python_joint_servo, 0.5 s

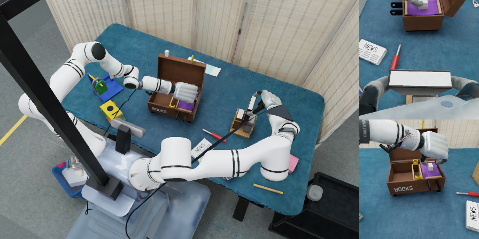R joints 29 -58 37 -67 33 -22 -91, 489 -357 213, -3 64 -77, 100 8 2, 76, tips -4 79 139, -13 143 153, -15 87 76, -34 78 72, -51 80 66. L joints -89 -92 3 -68 76 34 39, 472 -62 127, 34 4 -94, 13 -99 0, 41, tips 3 89 128, 20 126 150, 21 87 84, 37 78 73, 54 80 67. Camera -237 -341 1155, 48 22 -85, 42 -91 1
right.servo_j([0.502, -1.017, 0.639, -1.163, 0.568, -0.380, -1.580])
right.gripper.move(0.076)
right.move_thumb(-0.004, 0.079, 0.139)
right.move_index(-0.013, 0.143, 0.153)
right.move_middle(-0.015, 0.087, 0.076)
right.move_ring(-0.034, 0.078, 0.072)
right.move_little(-0.051, 0.080, 0.066)
left.servo_j([-1.555, -1.598, 0.059, -1.185, 1.320, 0.601, 0.682])
left.gripper.move(0.041)
left.move_thumb(0.003, 0.089, 0.128)
left.move_index(0.020, 0.126, 0.150)
left.move_middle(0.021, 0.087, 0.084)
left.move_ring(0.037, 0.078, 0.073)
left.move_little(0.054, 0.080, 0.067)

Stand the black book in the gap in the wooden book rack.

right.servo_j([0.485, -1.058, 0.663, -1.156, 0.559, -0.364, -1.613])
right.gripper.move(0.028)
right.move_index(-0.013, 0.142, 0.153)
left.gripper.move(0.047)
left.move_index(0.020, 0.125, 0.150)
